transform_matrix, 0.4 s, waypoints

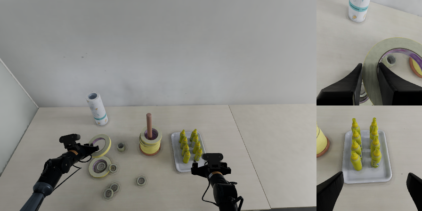R 217 -303 204, 76 -5 -65, -4 -100 3, 99. L 317 257 201, 71 -11 -70, 7 -97 23, 24. Camera -92 -54 963, 66 -4 -75, -4 -100 2
right matrix: 0.650 -0.036 0.759 0.217 -0.001 -0.999 -0.047 -0.303 0.760 0.030 -0.650 0.204; gripper: 0.099
left matrix: 0.702 0.070 0.708 0.317 0.212 -0.971 -0.114 0.257 0.679 0.230 -0.697 0.201; gripper: 0.024

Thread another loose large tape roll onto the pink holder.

right matrix: 0.652 -0.035 0.758 0.217 -0.001 -0.999 -0.045 -0.303 0.758 0.029 -0.651 0.204; gripper: 0.100
left matrix: 0.665 -0.192 0.721 0.360 0.018 -0.962 -0.273 0.169 0.746 0.194 -0.637 0.306; gripper: 0.000
